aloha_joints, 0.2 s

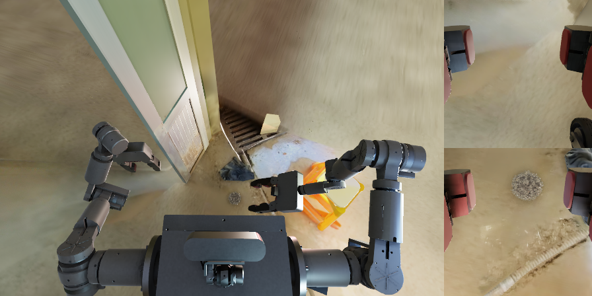R joints 12 81 81 98 -98 -45 7, 303 -159 195, 8 61 -79, 99 -15 -2, 106. L joints -129 -78 116 -107 -36 132 -44, 436 407 273, 4 -3 -100, -1 -100 3, 106. Camera 42 0 1432, 40 1 -92, 0 -100 -1
[-2.260, -1.356, 2.028, -1.866, -0.628, 2.296, -0.762, 1.00, 0.213, 1.409, 1.414, 1.707, -1.716, -0.789, 0.120, 1.00]

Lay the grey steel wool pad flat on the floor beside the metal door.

[-2.260, -1.356, 2.028, -1.866, -0.628, 2.296, -0.762, 1.00, 0.145, 1.497, 1.478, 1.669, -1.580, -0.688, 0.095, 1.00]
